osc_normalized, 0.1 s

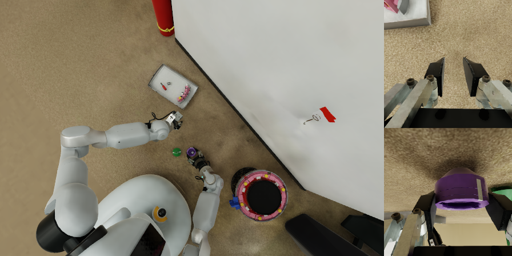R 328 112 24, 4 71 -70, -100 6 0, 58. L 407 308 69, 40 0 -92, 14 -99 6, 28. Camera 382 164 1267, 4 5 -100, 76 -65 0

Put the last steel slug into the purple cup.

[0.000, 0.000, 0.000, 0.000, 0.000, 0.000, 0.08, 0.015, 0.026, 0.004, 0.005, -0.006, 0.024, 0.40]
